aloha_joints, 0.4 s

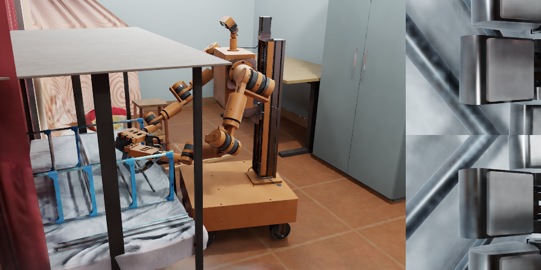R joints 148 -100 -150 -20 -1 -34 34, 605 68 73, 0 -1 -100, -100 -2 0, 0, tips -139 -61 121, -125 -85 115, -69 -79 90, -50 -104 78. L joints -115 -60 -24 82 100 -34 48, 580 205 69, -1 1 -100, 95 33 -1, 0, tips -138 68 119, -120 91 110, -66 83 91, -45 108 82. Torso joints 358. Base. Camera 591 2127 964, -17 -92 -34, -98 18 0
[-2.006, -1.049, -0.414, 1.424, 1.737, -0.589, 0.841, 0.00, -0.138, 0.068, 0.119, -0.120, 0.091, 0.110, -0.066, 0.083, 0.091, -0.045, 0.108, 0.082, 2.576, -1.740, -2.625, -0.341, -0.013, -0.591, 0.590, 0.00, -0.139, -0.061, 0.121, -0.125, -0.085, 0.115, -0.069, -0.079, 0.090, -0.050, -0.104, 0.078, 0.358, 0.000, 0.000, 0.000]

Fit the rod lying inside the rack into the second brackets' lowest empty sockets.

[-2.010, -1.039, -0.420, 1.440, 1.719, -0.575, 0.854, 0.00, -0.138, 0.068, 0.119, -0.121, 0.091, 0.110, -0.067, 0.084, 0.091, -0.045, 0.108, 0.082, 2.586, -1.739, -2.630, -0.352, -0.017, -0.575, 0.606, 0.00, -0.139, -0.061, 0.121, -0.125, -0.085, 0.115, -0.069, -0.079, 0.090, -0.050, -0.104, 0.077, 0.358, 0.000, 0.000, 0.000]
